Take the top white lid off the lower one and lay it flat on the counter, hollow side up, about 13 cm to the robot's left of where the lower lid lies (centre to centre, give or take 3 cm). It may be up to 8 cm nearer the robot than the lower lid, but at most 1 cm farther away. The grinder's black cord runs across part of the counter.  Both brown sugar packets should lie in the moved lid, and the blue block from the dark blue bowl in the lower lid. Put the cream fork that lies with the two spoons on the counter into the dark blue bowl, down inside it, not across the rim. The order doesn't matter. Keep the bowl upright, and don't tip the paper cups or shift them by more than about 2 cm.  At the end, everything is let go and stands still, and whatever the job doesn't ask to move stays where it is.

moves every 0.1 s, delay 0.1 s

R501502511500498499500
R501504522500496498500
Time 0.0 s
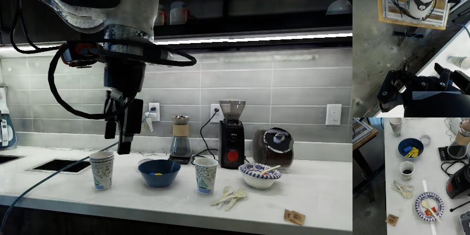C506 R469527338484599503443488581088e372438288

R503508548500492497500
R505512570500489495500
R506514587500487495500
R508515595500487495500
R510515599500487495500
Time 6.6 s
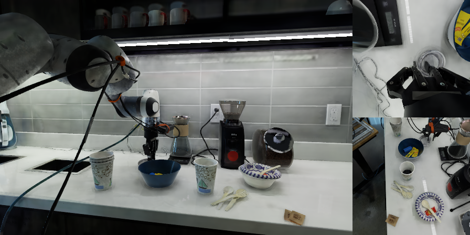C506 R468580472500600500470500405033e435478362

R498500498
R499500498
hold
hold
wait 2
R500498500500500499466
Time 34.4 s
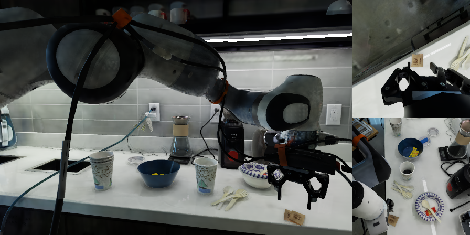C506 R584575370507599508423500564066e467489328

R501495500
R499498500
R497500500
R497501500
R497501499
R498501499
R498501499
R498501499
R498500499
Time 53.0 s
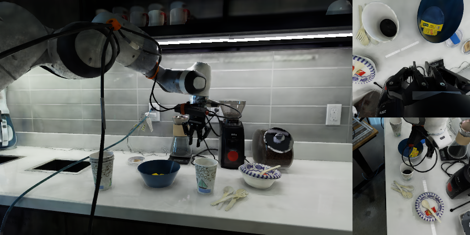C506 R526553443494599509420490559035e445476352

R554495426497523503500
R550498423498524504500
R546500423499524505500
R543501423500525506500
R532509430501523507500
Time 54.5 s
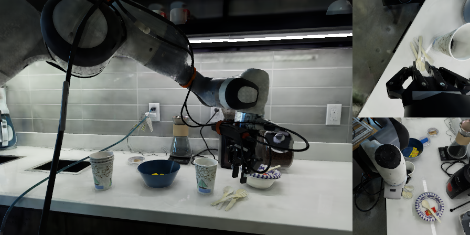C506 R552568393490599502460494592035e455474338

R492499501505502500500
R492502500503501501500
R491505497
R492508496
R495509497
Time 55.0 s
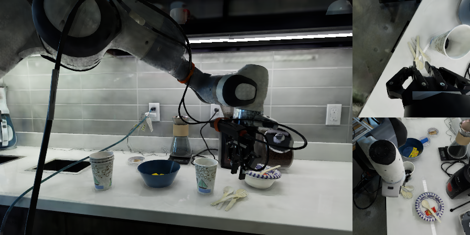C506 R551566394491599506462491592035e453471337

R498507499
R500503500
R502500501
R503499501
R503499501
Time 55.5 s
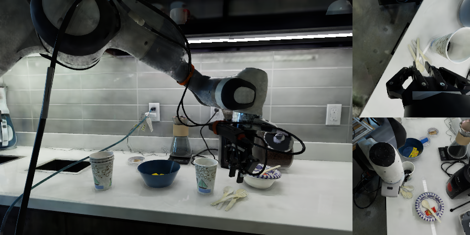C506 R550568393489599506462490592035e453471337

R503499501
R503499501
R503500501
R502500501
hold
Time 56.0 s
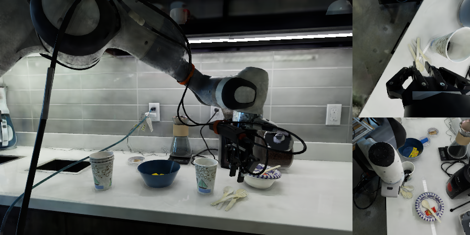C506 R550568394490599506461490592035e453471336

R501502500
R501502500
R500503500
R498512500499501501488
R494522500498503501488
R492534500498504501491
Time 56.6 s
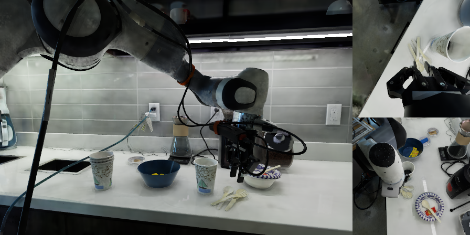C506 R550570394489599506462490592023e454472337

R491543501498505500500
R492540502498505500500
R492533502499504499500
R494520503499504499500
R496510503499504498500
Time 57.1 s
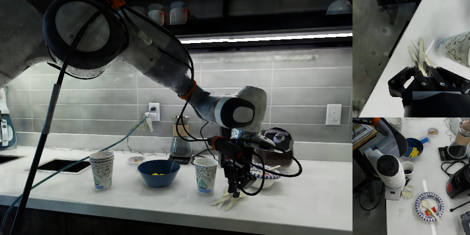C506 R548583393487599505463491592023e456476338

R496504502500504498500
R497502502500503498500
R496501501500503499500
R496501501499503499500
R496501501499503499500
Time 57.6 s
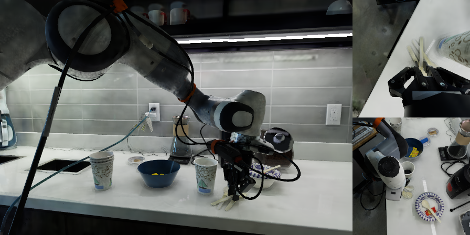C506 R548584394488599505464491593023e456477339

R496501501499503499500
R496501501499503499500
R496500501
R497500500
R497500498
R497500497
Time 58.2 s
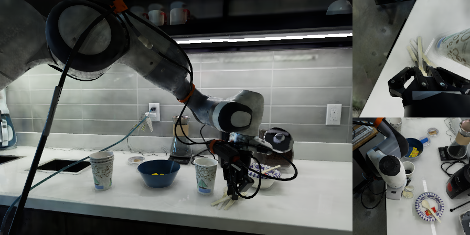C506 R548585395489599505466492594023e455477339

R497500496
R498500497
R499500498
hold
hold
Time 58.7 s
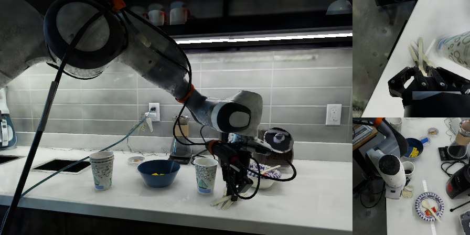C506 R547585394488599504466492594023e455476339

R501498501
R501498501
R501498501
R501498501
R501498501
hold
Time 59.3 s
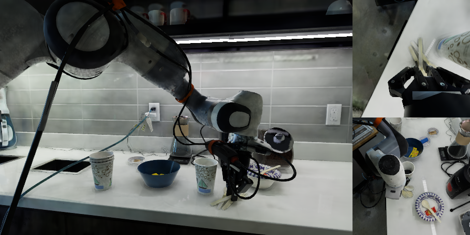C506 R547585394488599504466492594023e455476339

hold
hold
hold
hold
hold
R500500500500499500476
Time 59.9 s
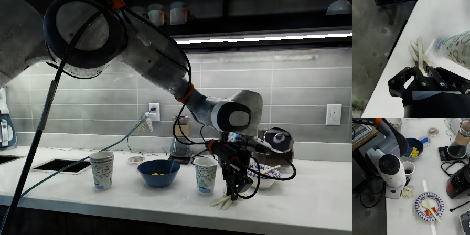C506 R547585394489599504466492594023e455476339

R500499500500499500476
R500499500500499500480
R500499500500500500487
R501489499500500500488
R503479499500500500488
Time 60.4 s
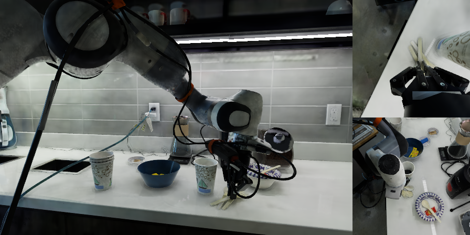C506 R547584394489599504466492594012e454475339

R505459498
R505442495
R505431494
R504426493
R495430498499500500490
